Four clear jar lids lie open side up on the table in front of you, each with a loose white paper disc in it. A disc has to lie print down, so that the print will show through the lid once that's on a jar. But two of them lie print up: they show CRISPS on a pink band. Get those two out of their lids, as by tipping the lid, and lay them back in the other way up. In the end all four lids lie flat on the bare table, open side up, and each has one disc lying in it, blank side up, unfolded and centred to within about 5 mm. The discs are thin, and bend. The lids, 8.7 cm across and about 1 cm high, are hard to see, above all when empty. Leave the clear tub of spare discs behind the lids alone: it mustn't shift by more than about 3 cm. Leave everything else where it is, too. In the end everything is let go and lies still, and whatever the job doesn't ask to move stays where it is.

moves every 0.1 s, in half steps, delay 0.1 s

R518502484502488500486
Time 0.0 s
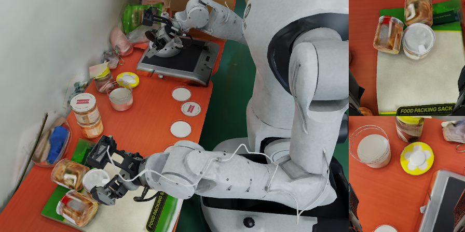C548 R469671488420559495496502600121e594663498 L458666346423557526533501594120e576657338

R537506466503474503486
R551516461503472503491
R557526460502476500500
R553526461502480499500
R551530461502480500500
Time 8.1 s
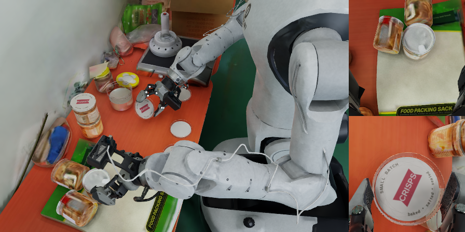C548 R473704435431552449433428517087e575655518 L458666346423557526533501594120e576657338

R492502492502504507500
R497504495535478525500
R499502498569452548500
R500502500581442555500
R500500500582444553500
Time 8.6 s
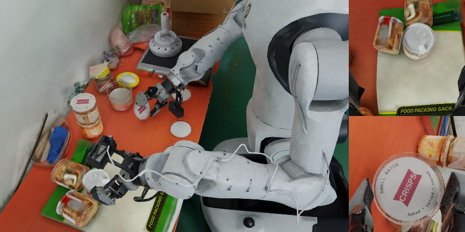C548 R471705434427549452450414488087e571653519 L458666346423557526533501594120e576657338

R500500500582444553500
R498498500581442555500
R498500500581442555500
R497500503581444555500e380394518
R497498503581444555500
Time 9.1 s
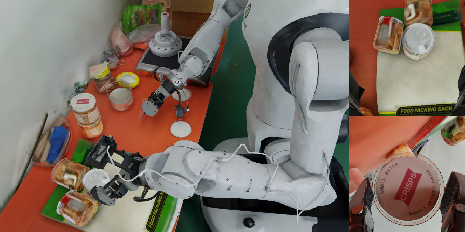C548 R470706436428549451521448417087e554639525 L458666346423557526533501594120e576657338

R495494505588438561500e333336449
R492494506560456541500e388384452
R491494512532478522500e447436473
R492496508511496507500
hold
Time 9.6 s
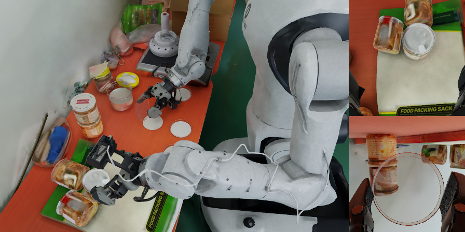C548 R468704437428549451556498417086e530616521 L458666346423557526533501594120e576657338

R501498496
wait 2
R500500498464522477500
R500500498431546454500
R499500506421558446500
R499500504421558446500e547546520
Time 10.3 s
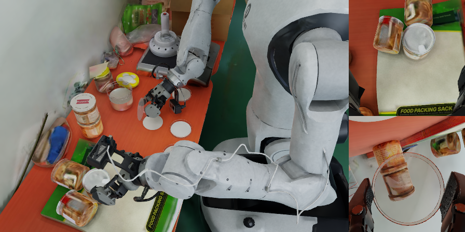C548 R469705436429550450533461414086e535622524 L458666346423557526533501594120e576657338

R499500504418558447500e544544515
R499500504418558447500
R499502506421558446500
R499502504421558446500
R501500502421556446500
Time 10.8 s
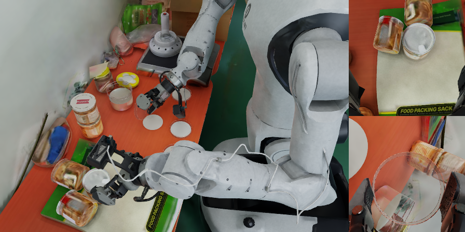C548 R470706435428549451470414458086e545632527 L458666346423557526533501594120e576657338

R501500502421556446500
R517500508451528457500
R534502514479496468500e530492528
R547500526490486475500e534478539
R558496531491488477500
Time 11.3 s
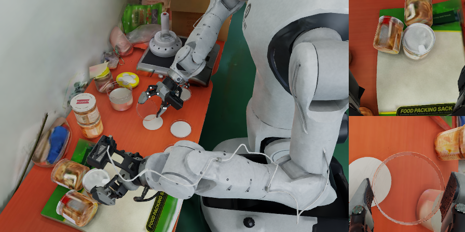C548 R476705434437555445428433516086e554636530 L458666346423557526533501594120e576657338

R546498524496492484500
R546498524494492484500
R560498525491488479500
R544500523495492486500
R544502523495492486500
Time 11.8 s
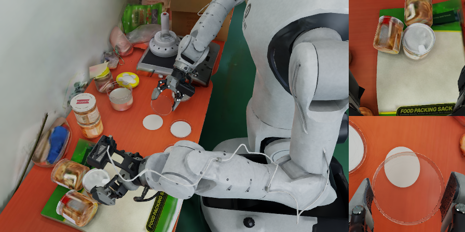C548 R490704439452560436416447512086e561630538 L458666346423557526533501594120e576657338

R562502523491488479500
R545504526494492482500
R546506524496492484500
R560506525493488480500
R548508524494490482500
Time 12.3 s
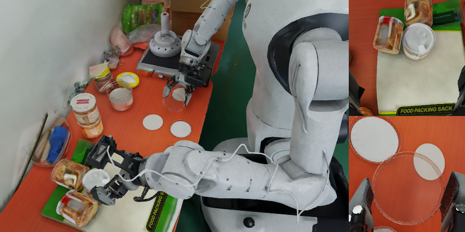C548 R502704444467562428409460508086e566625543 L458666346423557526533501594120e576657338

R541514525494492484500
R553522525493488480500
R544524523496492483500
R529540517496492483500
R528558513493488478500
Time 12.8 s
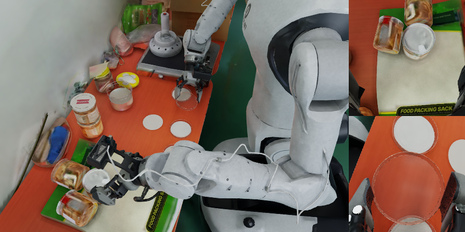C548 R516708449487560421403477499086e568623545 L458666346423557526533501594120e576657338

R518550511496492484500e490530481
R505536505497494489500e490528483
R502530500495494488500
R498526501498496493500
R500518502
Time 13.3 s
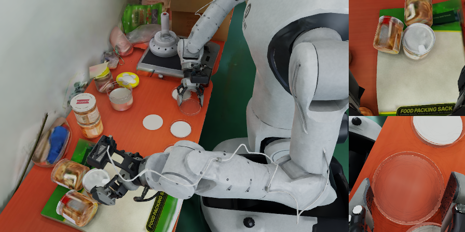C548 R520717451500557418401490493086e564629540 L458666346423557526533501594120e576657338

R500506502500500500517
R500502502500500500517
R496484501500500500512
R490468500
R472462497507514496488
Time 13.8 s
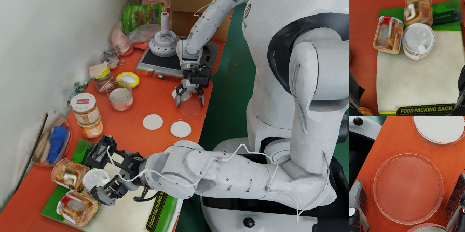C548 R520718451501557418401491492102e564629540 L458666346423557526533501594120e576657338

R458466496515528491494
R454470493515530491488
R450476492515530491488
R446484493516532492488
R445486489516532492488
